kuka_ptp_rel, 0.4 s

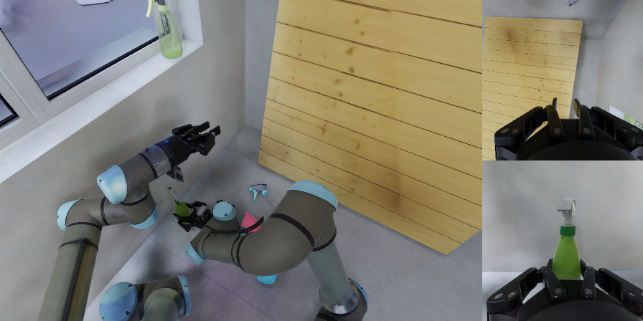R joints -26 -120 -111 -142 -97 0, 402 276 87, 33 92 -21, 94 -34 -1, 60. L joints -69 -54 -129 -6 39 0, 423 100 575, 86 -51 -10, 49 86 -13, 41. Camera -114 -92 1083, 64 12 -76, 18 -98 0

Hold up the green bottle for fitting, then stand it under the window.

R: PTP_REL {A1 -0.09, A2 -1.13, A3 -0.25, A4 1.40, A5 -0.10, A6 -0.02}
R: GRIP(20.5)
L: GRIP(41.2)
